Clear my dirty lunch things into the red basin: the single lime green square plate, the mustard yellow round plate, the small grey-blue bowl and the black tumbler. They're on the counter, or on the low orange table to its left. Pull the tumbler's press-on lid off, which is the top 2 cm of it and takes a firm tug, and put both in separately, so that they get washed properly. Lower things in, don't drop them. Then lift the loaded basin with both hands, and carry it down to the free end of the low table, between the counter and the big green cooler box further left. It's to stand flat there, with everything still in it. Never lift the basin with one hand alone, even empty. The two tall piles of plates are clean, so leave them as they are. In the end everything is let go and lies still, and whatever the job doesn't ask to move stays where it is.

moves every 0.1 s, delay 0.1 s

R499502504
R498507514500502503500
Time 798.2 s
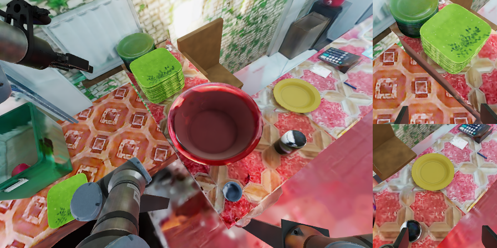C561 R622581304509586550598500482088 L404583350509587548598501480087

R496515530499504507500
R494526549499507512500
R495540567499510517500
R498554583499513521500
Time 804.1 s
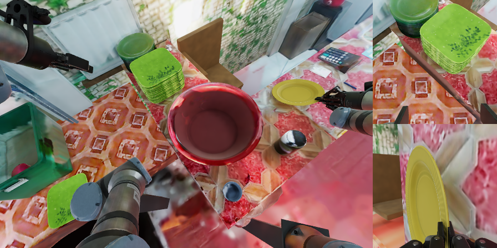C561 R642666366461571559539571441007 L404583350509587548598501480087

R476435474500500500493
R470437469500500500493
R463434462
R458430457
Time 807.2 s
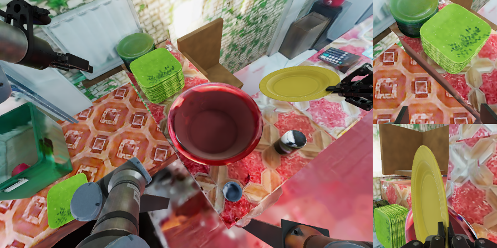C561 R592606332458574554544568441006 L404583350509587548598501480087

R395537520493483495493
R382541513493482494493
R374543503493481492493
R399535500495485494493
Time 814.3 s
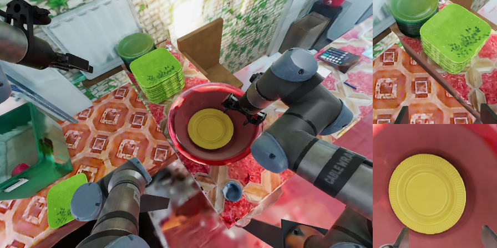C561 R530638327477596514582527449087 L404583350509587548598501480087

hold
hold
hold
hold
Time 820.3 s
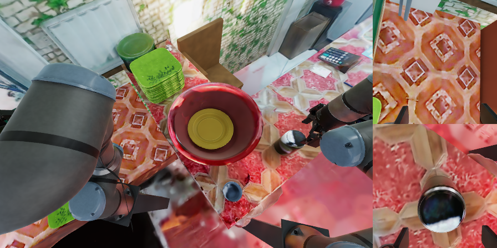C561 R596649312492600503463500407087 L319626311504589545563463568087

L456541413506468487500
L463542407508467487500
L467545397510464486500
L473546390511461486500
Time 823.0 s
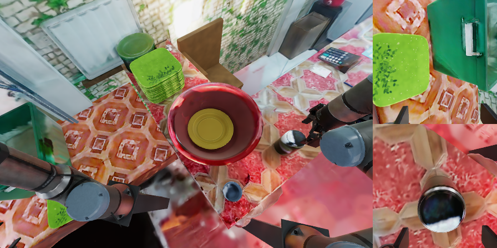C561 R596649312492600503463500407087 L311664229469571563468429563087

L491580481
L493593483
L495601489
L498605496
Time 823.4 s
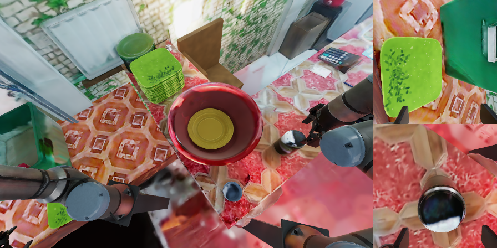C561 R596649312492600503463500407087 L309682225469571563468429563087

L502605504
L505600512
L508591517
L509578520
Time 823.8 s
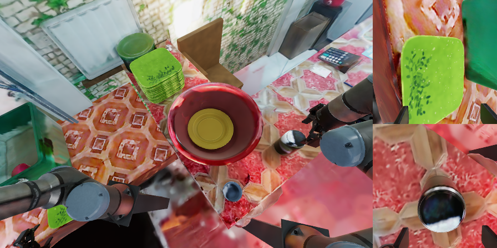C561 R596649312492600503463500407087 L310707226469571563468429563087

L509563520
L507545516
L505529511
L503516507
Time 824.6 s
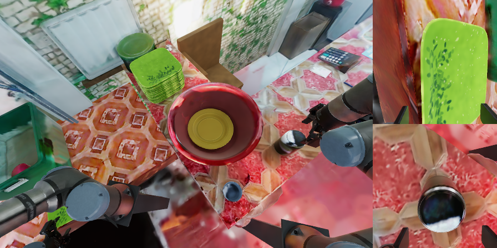C561 R596649312492600503463500407087 L312723231469571563468429563087

hold
hold
hold
L500503499500500501485
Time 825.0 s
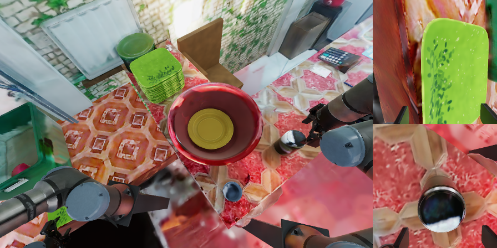C561 R596649312492600503463500407087 L312723231469571563468429563087

L499507498500500501485
L500510497500500501470
L500513497500500500470
L500514497500500500466
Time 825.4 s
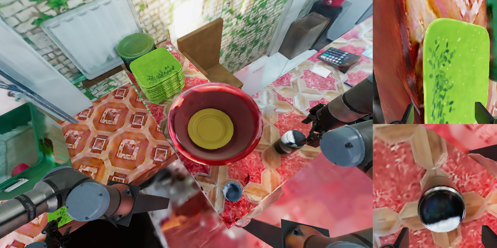C561 R596649312492600503463500407087 L312725231469571563469429564072

L499515497500500500470
L499516498500500500473
L498517500500500500478
L497517504500500500488
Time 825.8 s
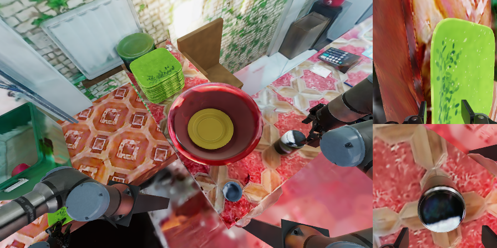C561 R596649312492600503463500407087 L312729230469571563469429564039

L496516507500500500492
L494512511
L493509514
L492506516
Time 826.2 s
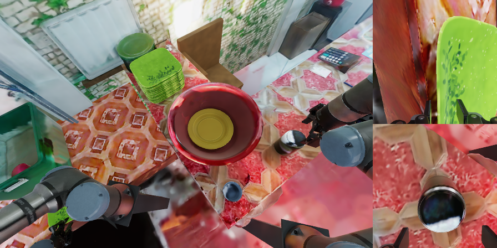C561 R596649312492600503463500407087 L311732232469571563469429564035

L492503517
L494502514
L496501510
L498500506501500500465
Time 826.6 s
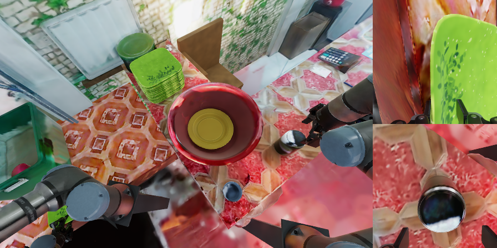C561 R596649312492600503463500407087 L309733235469571563469429564035

L499500504501500500465
L500499502500500500465
hold
L500499501500500499477
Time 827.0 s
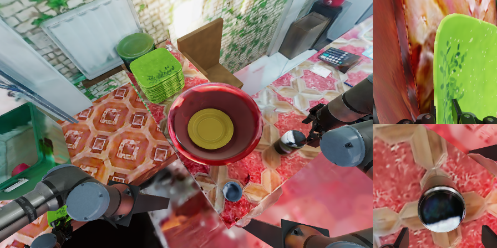C561 R596649312492600503463500407087 L309733236469571564469429564009

L500500500500500500491
L501487497500500500492
L503474494500500500492
L506454487
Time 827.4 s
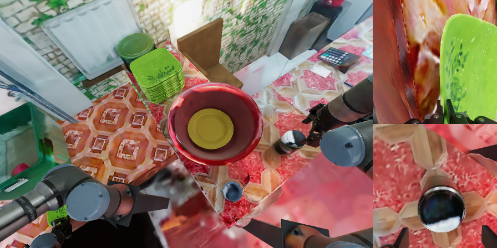C561 R596649312492600503463500407087 L309730236469570564469429563007

L509438481
L511426477
L513419475500500500494
L512414477500500500495
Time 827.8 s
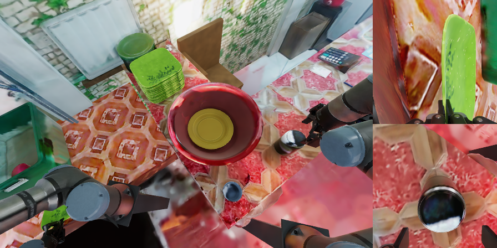C561 R596649312492600503463500407087 L311714231469570564469429563004

L511411480
L508431485
L506430490
L504428493
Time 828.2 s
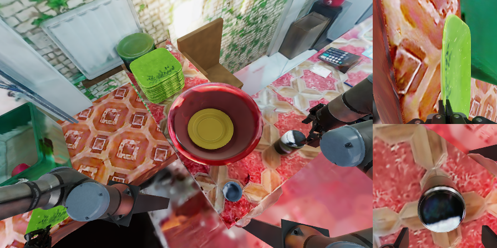C561 R596649312492600503463500407087 L313697227469570564469429563004

L503420495
L502414497
L501410498
L501430499
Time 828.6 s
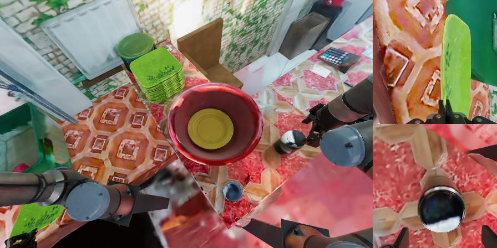C561 R596649312492600503463500407087 L313678226469570564469429563004

L501429500
L501427500
L500420499
L500413499
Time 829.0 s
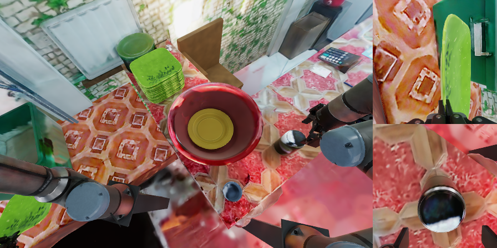C561 R596649312492600503463500407087 L314661226469570564469429563004

L500409499
L501429500
L501451500
L501471500
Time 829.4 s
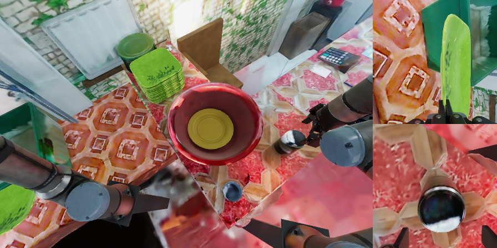C561 R596649312492600503463500407087 L313642226469570564469429563004

L500485500
L500493499
L500496499
hold
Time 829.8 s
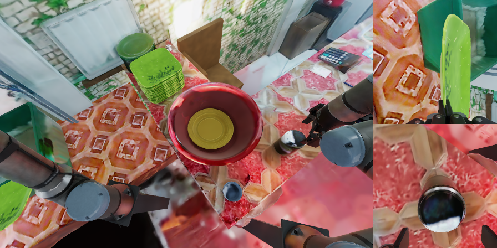C561 R596649312492600503463500407087 L314638226469570564469429563004

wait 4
L499501502
L497499507500503500496
L493496514499506500496
L489492525499510499496
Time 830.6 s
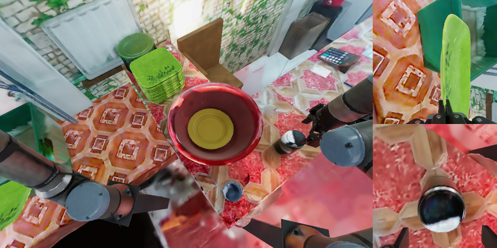C561 R596649312492600503463500407087 L313638227470571564470429564004

L484487536499514499496
L481483548499518499496
L479478560499522499496
L479475572498526499496
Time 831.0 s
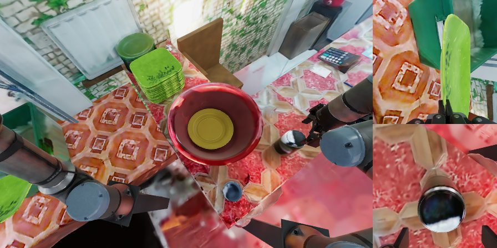C561 R596649312492600503463500407087 L309634238480572567479430569004

L480471583498529499496
L484468595498532499496
L489465605497534499496
L496463615497537499496
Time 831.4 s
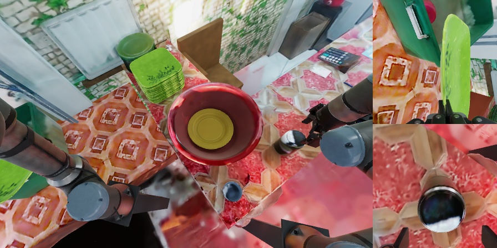C561 R596649312492600503463500407087 L304627256495573568495432573004

L506461623497539499496
L508470596498530499496
L517468600498531500496
L527467605497532500496
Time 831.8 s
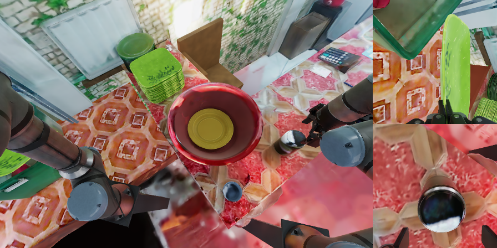C561 R596649312492600503463500407087 L306618285517575564518433572004

L540463616497536501496
L535470593498529501496
L547468597498531501496
L558466598498533501496
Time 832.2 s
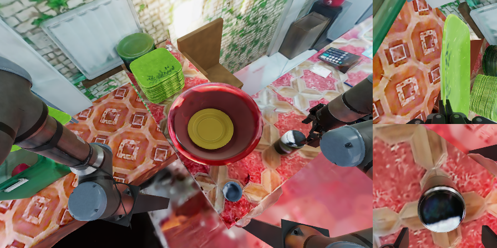C561 R596649312492600503463500407087 L313611307531576557535435567004

L573463604497536501496
L562470582498529501496
L572469581498530501496
L581468578498531501496
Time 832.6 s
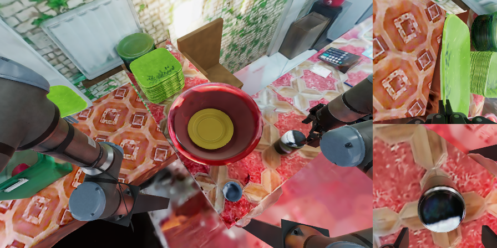C561 R596649312492600503463500407087 L328603329544577545553437557004

L594466578498533502496
L577473560498526501496
L583473556499526501496
L587473549499526501496
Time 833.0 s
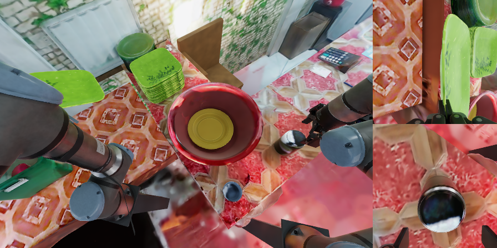C561 R596649312492600503463500407087 L347595347553579532566438543004

L594472546499527502496
L598472541499528502496
L595473534499526502496
L587476527499524502496
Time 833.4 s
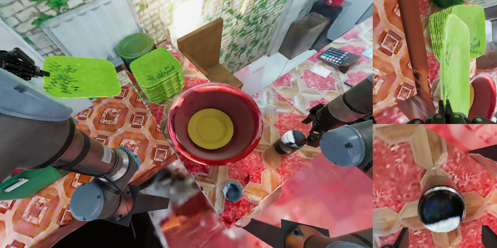C561 R596649312492600503463500407087 L372588358558580518576440525004

L576480519499520501496
L561484513500516501496
L545489508500511501496
L529493505500507500496
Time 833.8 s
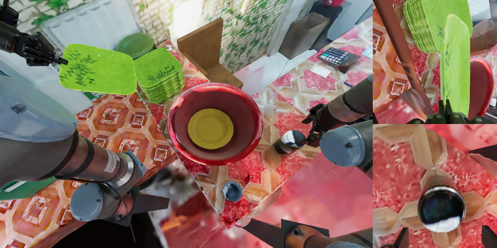C561 R596649312492600503463500407087 L387584362559580510579441515004

L517496503500504500496
L509498502
L504499501
L502500501
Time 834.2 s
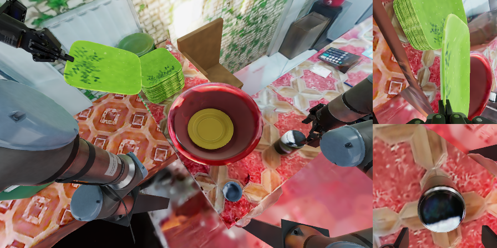C561 R596649312492600503463500407087 L390583363559581508580441512004

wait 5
L504502502500501500496
L514509508500504500496
L531519516500509501496
L553533524500515501496
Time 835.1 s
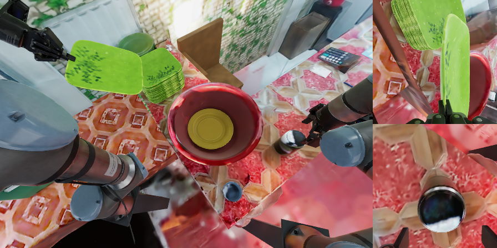C561 R596649312492600503463500407087 L393584364559580506580441511004

L577546530500521502496
L602559532500527502496
L586549524500522502496
L604556519500525502496
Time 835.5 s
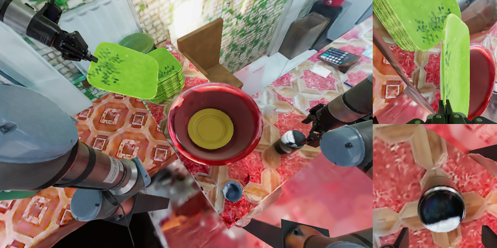C561 R596649312492600503463500407087 L414596372558581495581442494004

L622563510501528502496
L601552506501522502496
L620560495501526502496
L589545493501519501496
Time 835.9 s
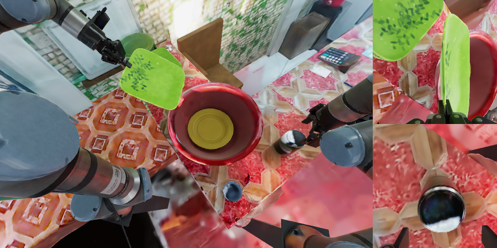C561 R596649312492600503463500407087 L437608374555582485580443479004

L608553482501523501496
L622560468501525501496
L600549471501521501496
L609554459501523501496
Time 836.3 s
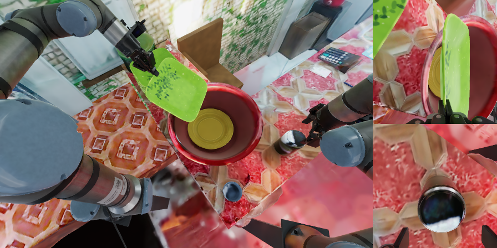C561 R596649312492600503463500407087 L463621370550583475575444464004

L608554450501523501496
L584543458501518501496
L581542453501518501496
L569537454501515501496
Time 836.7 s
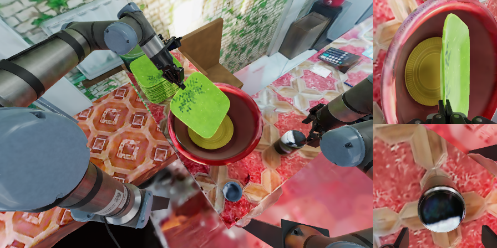C561 R596649312492600503463500407087 L489633358544584467567445450004

L555530461500512501496
L538521471500509500496
L522513482500505500496
L511507490
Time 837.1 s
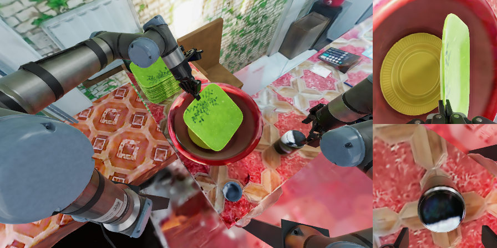C561 R596649312492600503463500407087 L499639351541584464563445445004

L505504495
L502503498
L501502499
hold
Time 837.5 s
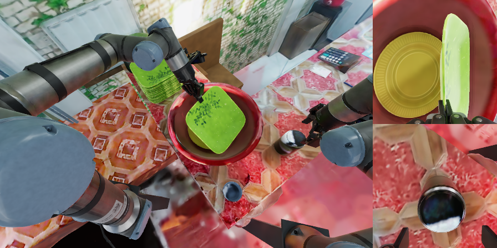C561 R596649312492600503463500407087 L500639350541584464562445444004

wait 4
L499505500501500501496
L499511500
L499517501502500502496
L499521501502500503496
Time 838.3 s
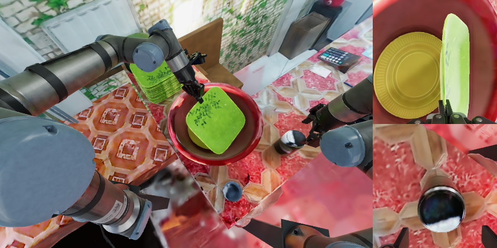C561 R596649312492600503463500407087 L500641350540584464563446444004

L498523502503500503496
L496524503503500504496
L495524505504500504496
L493523506504500505496
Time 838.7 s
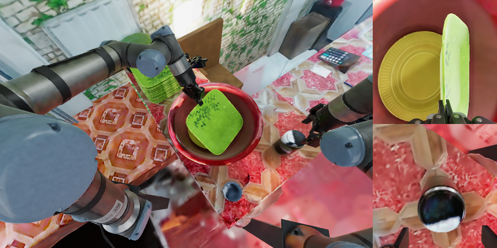C561 R596649312492600503463500407087 L500647351538586467564450443004

L492523507504500505496
L491523507504500505496
L491523507505501506496
L491523508505501506496
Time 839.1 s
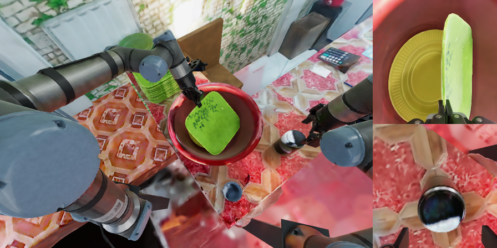C561 R596649312492600503463500407087 L498653352534589470566454441004

L491523507506500507496
L491523507506500507496
L492524507507500508495
L492524507507500508495
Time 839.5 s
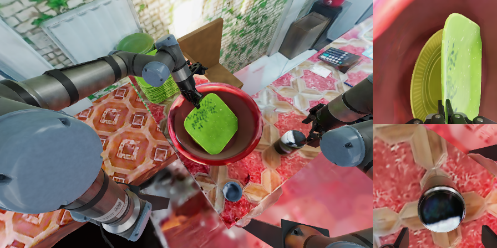C561 R596649312492600503463500407087 L496658354529592474569461439006

L492524506509500510494
L493524506509500511493
L493524506511500512492
L493525505512500514492
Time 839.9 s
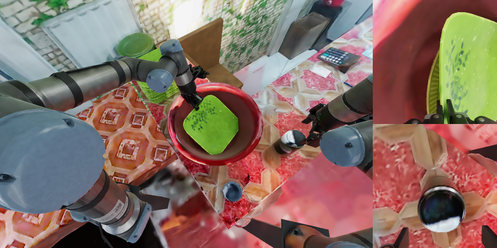C561 R596649312492600503463500407087 L494664356521596481572472436009

L495519504510500511491
L496513503507500508490
L498507501504500505520
L499504501502500502519
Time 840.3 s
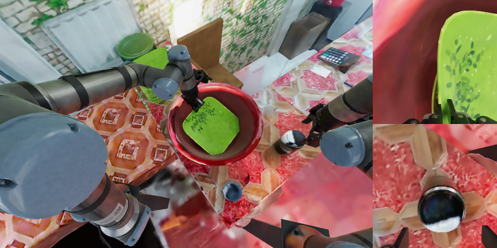C561 R596649312492600503463500407087 L493667356514598488573481435011

L499502500501500501519
L499501500500500501519
L499478500500500500539
L500455500500500500527
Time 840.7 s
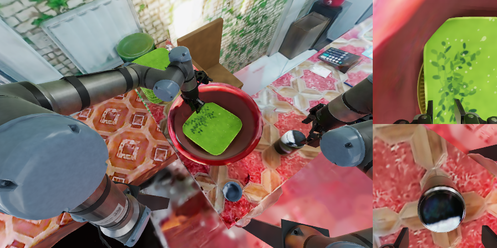C561 R596649312492600503463500407087 L493668356513598488573483434030

L505438487500500500540
L509427475500500500540
L509442475500500500540
L507459480500500500532
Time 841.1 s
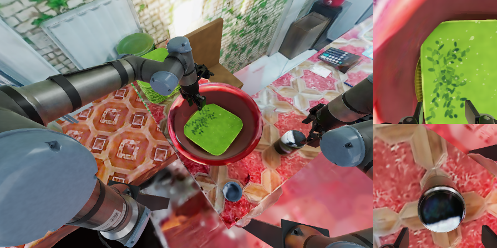C561 R596649312492600503463500407087 L494654353513599488574483434067

L504476488500500500521
L502487494500500499518
L501493498500500499509
L501496499
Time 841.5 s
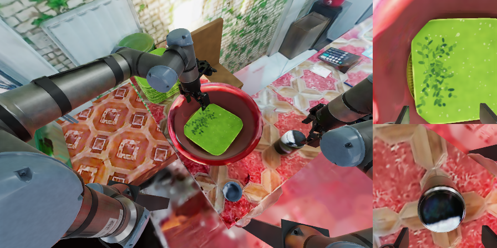C561 R596649312492600503463500407087 L495648350513598488574483434087

L501498500
hold
hold
L500502501
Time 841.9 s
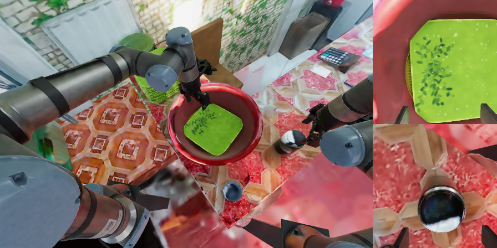C561 R596649312492600503463500407087 L496648350513598488573482434087

L499502501
L499502501
L500502501
L500502500
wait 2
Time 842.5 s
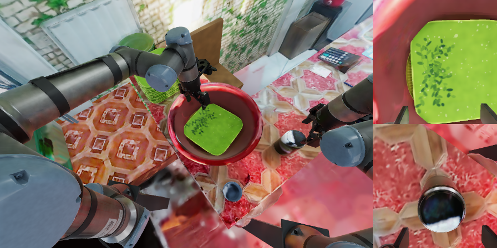C561 R596649312492600503463500407087 L496648350513598488573482434087

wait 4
L502499497501502500500
L508499489501508500500
L518499477502516500500
L529498463504527500500
L539497446505538500500
